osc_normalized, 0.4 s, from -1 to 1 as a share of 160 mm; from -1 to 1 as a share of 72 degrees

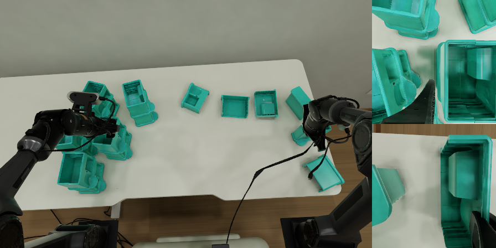R 323 -407 71, 2 -25 -97, -100 -10 0, 2. L 311 299 195, 34 -5 -94, -11 -99 1, 87. Camera 25 8 852, 40 3 -91, -1 -100 -4

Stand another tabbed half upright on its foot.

[-0.009, 0.079, 0.109, 0.000, 0.007, 0.035, 1.00, 0.000, 0.000, 0.000, 0.000, 0.000, 0.000, -0.77]
